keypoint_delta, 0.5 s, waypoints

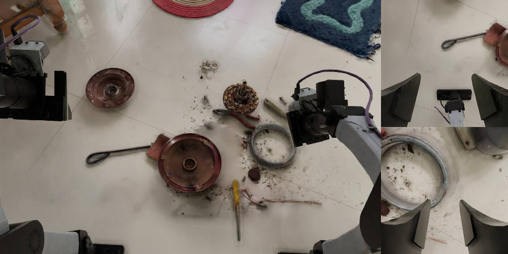R 325 785 369, -10 92 39, 97 1 24, 48. L -329 542 324, 3 86 50, 100 0 -6, 87. Camera 850, -1 88 47, 100 1 0

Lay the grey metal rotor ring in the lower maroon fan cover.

R494548521505500499496500498
